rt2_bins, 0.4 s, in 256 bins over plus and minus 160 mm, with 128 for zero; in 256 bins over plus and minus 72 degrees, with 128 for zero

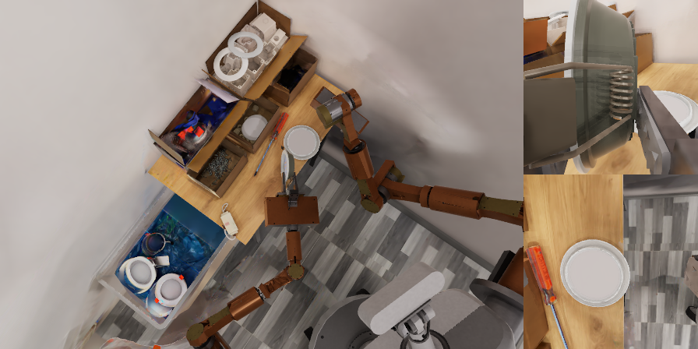R 575 -246 164, 18 -10 -98, -94 -32 -14, 84. L 510 -48 109, 86 -52 -3, -51 -84 -18, 24. Camera 317 171 1295, 20 -13 -97, -56 -83 -1

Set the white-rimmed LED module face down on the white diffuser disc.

0 127 140 132 129 130 128 1 140 122 142 62 163 108 255
